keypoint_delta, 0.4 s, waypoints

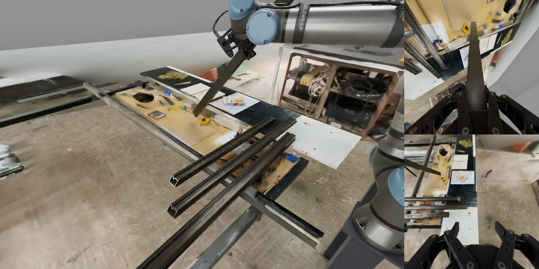R 730 211 1010, -34 88 34, 73 1 69, 88. L 180 214 924, 21 62 76, -52 -59 62, 45. Camera 711, 0 57 82, 100 0 0

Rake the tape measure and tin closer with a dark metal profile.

R500500500 L506474495508518482467473534
